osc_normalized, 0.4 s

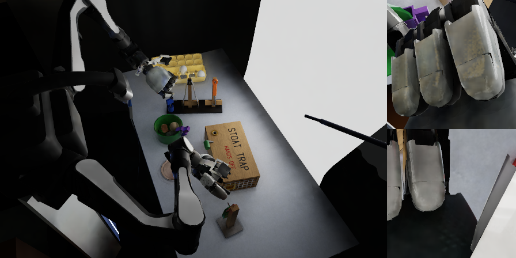R 367 -234 131, 7 -91 -40, -40 -39 83, 69, tips 31 120 71, 34 25 78, 22 72 5, 35 72 -11, 51 70 -24. L 345 278 138, 0 0 -100, 26 -96 0, 28, tips 37 -99 72, 37 -44 73, 19 -71 12, 34 -70 -2, 41 -78 -26. Camera 122 -570 1023, 22 56 -80, 93 -37 0

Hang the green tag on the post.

[-0.007, 0.083, 0.043, -0.001, 0.001, -0.003, -0.60, 0.000, 0.000, 0.000, 0.000, 0.000, 0.000, 0.000, 0.000, 0.000, 0.000, 0.000, 0.000, 0.000, 0.000, 0.000, 0.000, 0.000, 0.000, 0.000, 0.000, 0.000, 0.28, 0.000, 0.000, 0.000, 0.000, 0.000, 0.000, 0.000, 0.000, 0.000, 0.000, 0.000, 0.000, 0.000, 0.000, 0.000]
